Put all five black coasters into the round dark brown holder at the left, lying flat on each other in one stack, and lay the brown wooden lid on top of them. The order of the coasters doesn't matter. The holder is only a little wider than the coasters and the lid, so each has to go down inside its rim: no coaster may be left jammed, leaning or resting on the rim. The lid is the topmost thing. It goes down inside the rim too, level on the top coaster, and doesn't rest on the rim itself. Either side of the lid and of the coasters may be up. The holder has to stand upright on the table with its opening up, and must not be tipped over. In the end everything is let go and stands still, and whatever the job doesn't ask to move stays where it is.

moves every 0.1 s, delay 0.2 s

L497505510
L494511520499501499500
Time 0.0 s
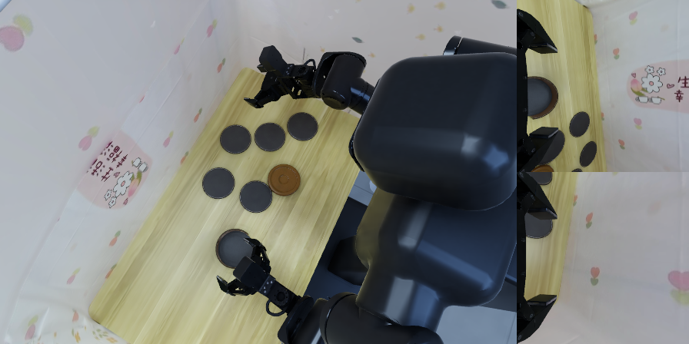C574 R489722386423557530535498594108e607689333 L478721259432555549559500581107e583664188

L492515528498502496500e467524499
L490516531497503495500e458527498
L489515533496505496500
L492508522498503498500
L492508522498502497500
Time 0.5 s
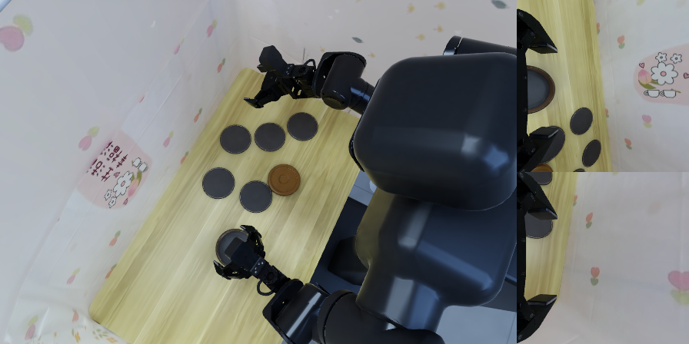C574 R489722386423557530535498594108e607689333 L475728270437561548561500579107e572673189

L492516526495503495500e464521512
L489515533496504495500e457522515
L491508521497503498500
L492509521498502498500
L492516526496503496500
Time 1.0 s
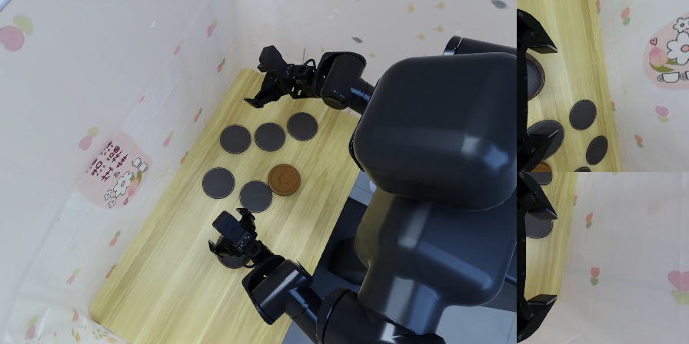C574 R489722386423557530535498594108e607689333 L471735282445569547565500576107e556683196

L489517532495504495500e462515526
L491508522497502497500e470508514
L490509520497503498500
L492516525496504496500
L491517532495504495500
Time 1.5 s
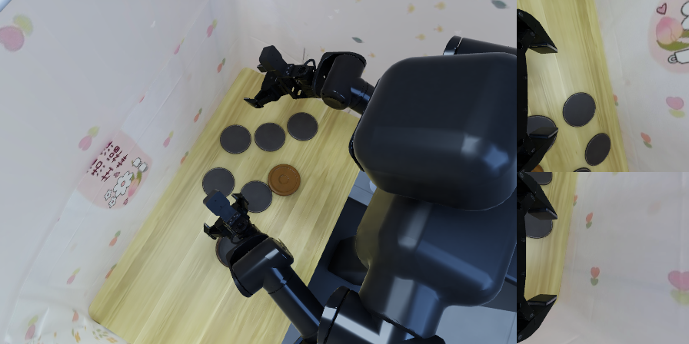C574 R489722386423557530535498594108e607689333 L468742294452576545568500573107e543688206

L493509521497502497500
L492510521497502497492e474501518
L492517525495503496492e467499523
L488517529494504496493
L493510520497503497500
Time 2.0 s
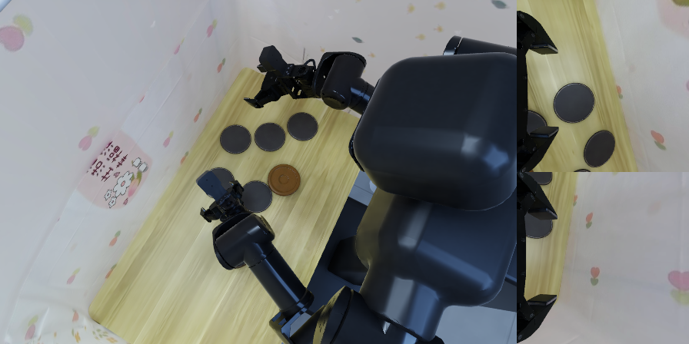C574 R489722386423557530535498594108e607689333 L465750306461582541572500569104e531690218

L493511521497503497505
L492517525495503496505
L491516529495503496500e467488532
L493511519496502497500e472489519
L491510512496502499500
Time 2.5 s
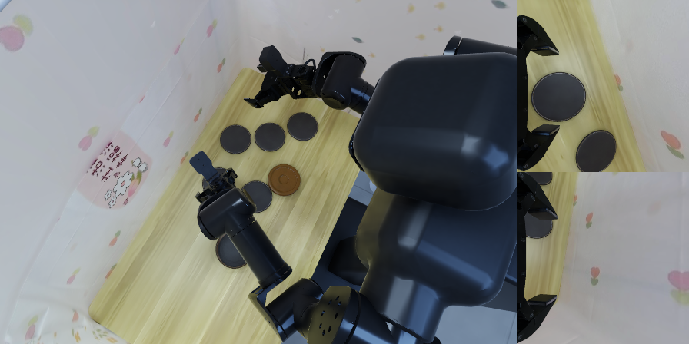C574 R489722386423557530535498594108e607689333 L461758318469588537576499565103e519688232

L494511512
L496510513499501499500
L497509510498501499500e485491511
L496506509e484491509
L494505504498501500500
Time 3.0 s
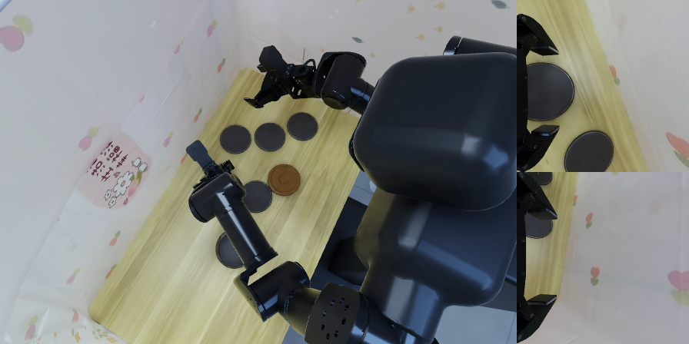C574 R489722386423557530535498594108e607689333 L459763326473590534577499563104e511684241

L497505504
L498504506
L498505506499501500500
L498505505e488492506
L499502504e487492502
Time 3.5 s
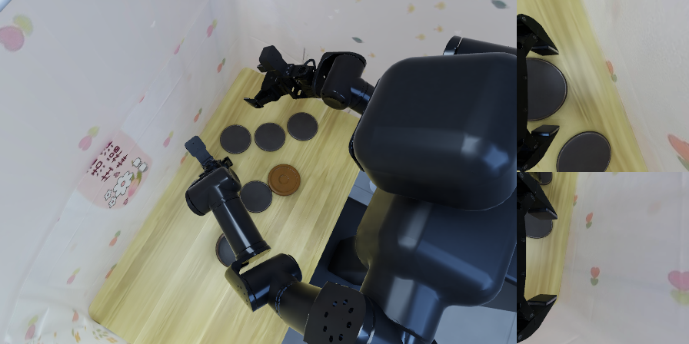C574 R489722386423557530535498594108e607689333 L457766329474591533578500563104e506681245

L495501498
L498501499
L499500499
hold
hold
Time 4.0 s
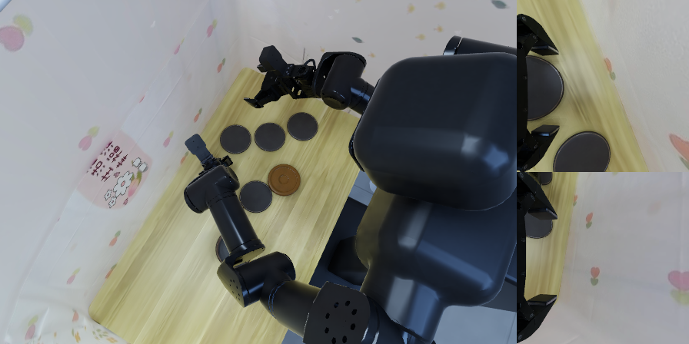C574 R489722386423557530535498594108e607689333 L457767330474591532578500562104e503679247

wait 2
L498505500
L497510500
L498513500499500499500
L498513501
L498511501
L500510499e493494505
L503507496e493497497
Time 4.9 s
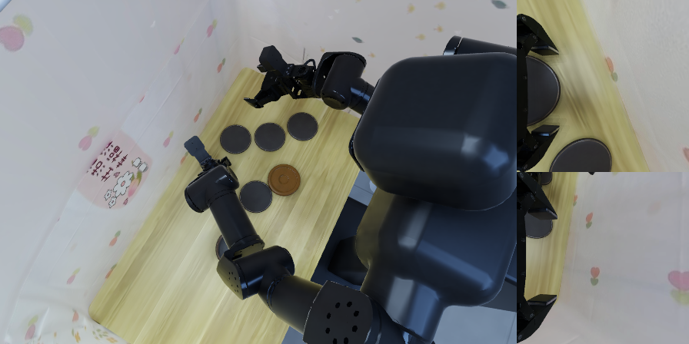C574 R489722386423557530535498594108e607689333 L456772330475591532578500562104e502677250

L500504491
L506502491
L511502490
L509502491
L506501495
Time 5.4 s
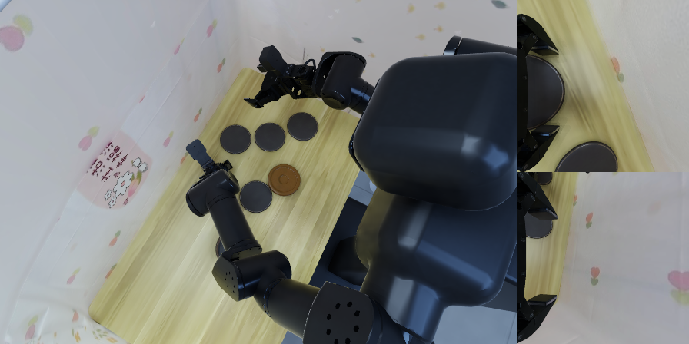C574 R489722386423557530535498594108e607689333 L457774328474591532578500562104e501677248

L504501497500500499490
L502501499500500499490e496498498
L501502499500500499491
L501502498500501500491
L501502499500500500492
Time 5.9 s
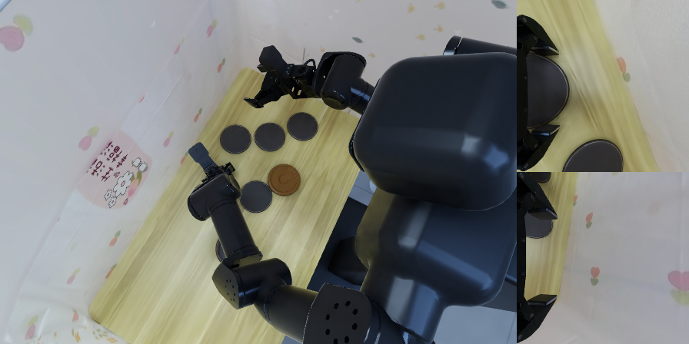C574 R489722386423557530535498594108e607689333 L459773326475591532578500562103e501678244

L501496499
L501489499
L500476500
L500467501
L500478503
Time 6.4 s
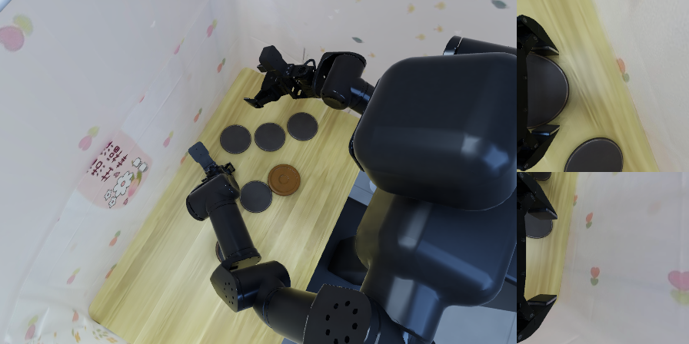C574 R489722386423557530535498594108e607689333 L459770325475592531578500562103e500678242

L500493503
hold
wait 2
L503497490501500501490
L505493480503499502490
L507489472506497505490
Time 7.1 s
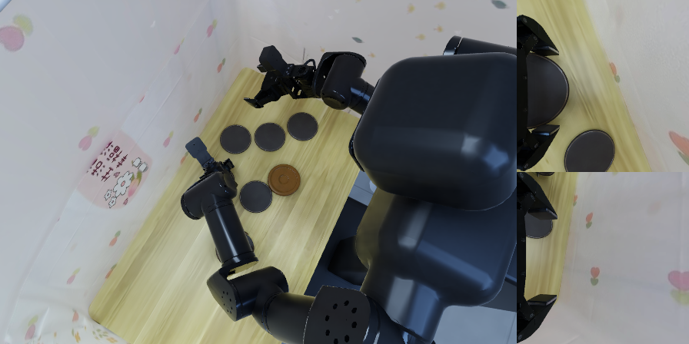C574 R489722386423557530535498594108e607689333 L459763325475591532578500562103e500679237

L509487470508497506490
L512488469508497505490
L510488469508497506490
L510487469508497506490
L511489468507497506490
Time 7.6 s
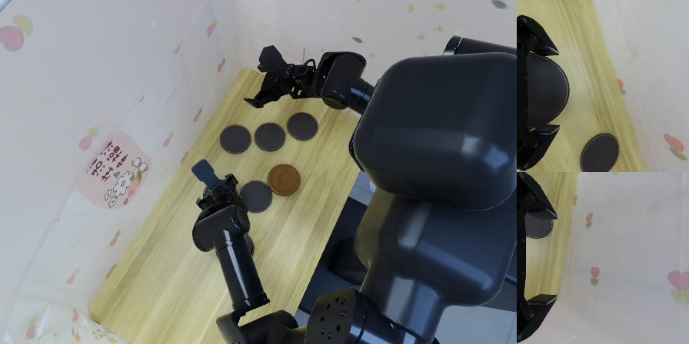C574 R489722386423557530535498594108e607689333 L462757311464584541575500566103e506682215

L511489468507497506490
L512489467507497506490
L511490468506497506490
L512491468506497506490
L511491467507497506490
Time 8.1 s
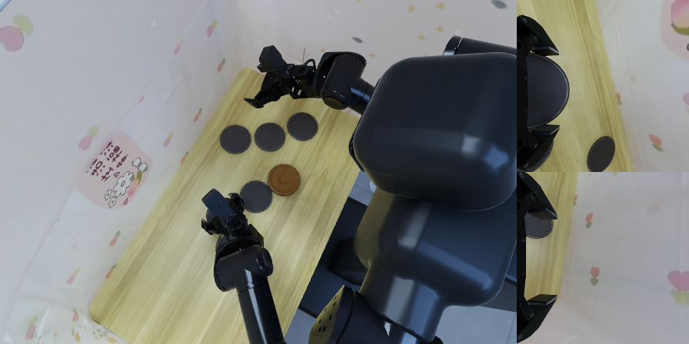C574 R489722386423557530535498594108e607689333 L465750295451573548571500571103e514678192

L512492468506497506490
L512497467505498504490
L513501466504498503490
L510504468502498503490e515486481
L508514481
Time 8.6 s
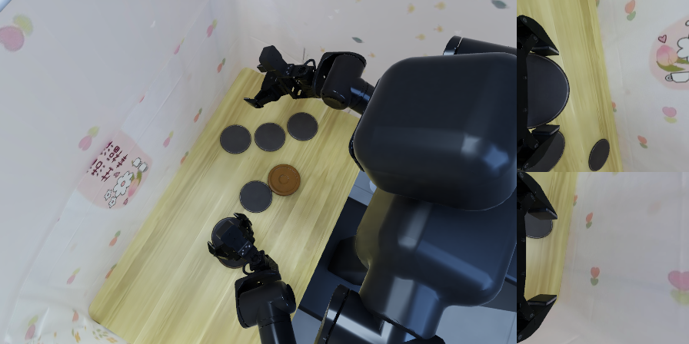C574 R489722386423557530535498594108e607689333 L470745279441560553567500574103e522670177

L503520492
L501518498
L502514498
L502511499
L502509499
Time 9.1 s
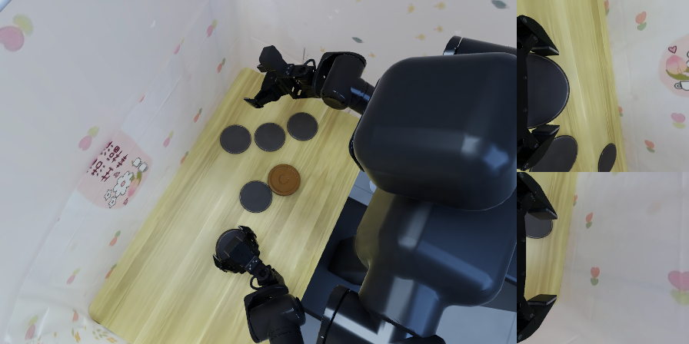C574 R489722386423557530535498594108e607689333 L472752272439559553566500575103e527670175

L502507499
L501506499
L502507499
L502507499
L501505500
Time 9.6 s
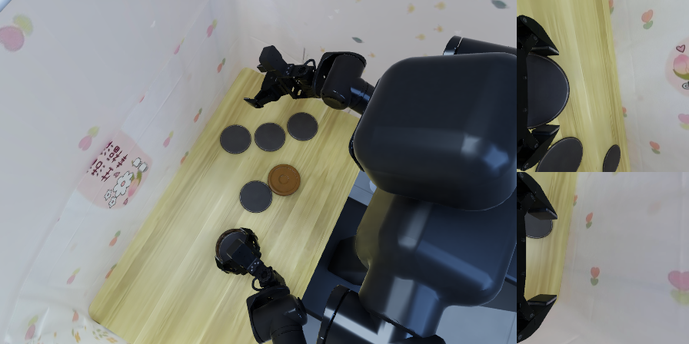C574 R489722386423557530535498594108e607689333 L473756271439559553566500575103e528671176

L501503500
hold
hold
hold
R495508495500500499500 L500500501500501500514
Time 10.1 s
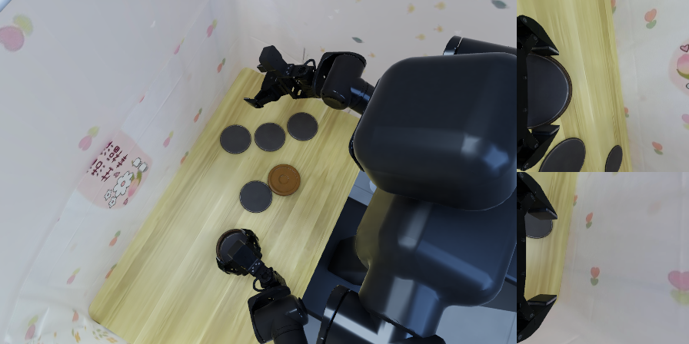C574 R489722386423557530535498594108e607689333 L474758270439559553566500575103e529672177

R490516491499499498500 L500500501500501500506
R485523485497497495500e490500515 L501496506499499499500
R483526485497496493500e486499522 L503492512498499497500
R484524487498496493500 L503488517499499497500
R485524486498497493500 L504492525497497496500
